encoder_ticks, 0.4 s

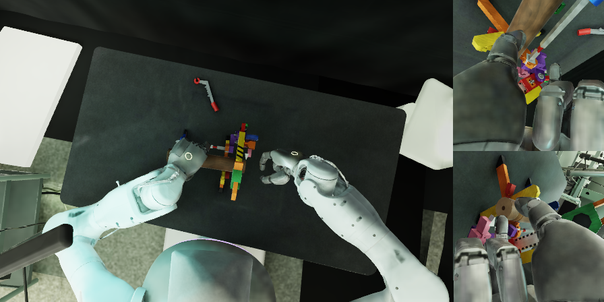R joints 120 -54 -36 109 -41 20 -19, 377 -100 200, -47 42 -77, -87 -6 50, 20, tips -47 -82 197, -45 -109 197, -27 -79 96, -7 -82 91, 12 -87 82. L joints 41 -45 50 128 -121 56 -29, 398 106 211, 14 7 -99, 97 -23 12, 50, tips -56 65 197, -55 126 197, -26 78 96, -7 82 92, 11 86 82. Camera 381 10 1287, 4 1 -100, 16 -99 0
3418,1435,1635,3286,1577,2274,1836,20,-47,-82,197,-45,-109,197,-27,-79,96,-7,-82,91,12,-87,82,2518,1537,2617,3501,675,2684,1716,50,-56,65,197,-55,126,197,-26,78,96,-7,82,92,11,86,82

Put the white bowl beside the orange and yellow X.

3430,1399,1623,3318,1544,2260,1823,18,-47,-82,197,-45,-109,197,-27,-79,96,-7,-82,91,12,-87,82,2625,1526,2550,3464,702,2692,1741,33,-52,74,195,-52,118,196,-26,78,97,-7,82,92,11,86,82
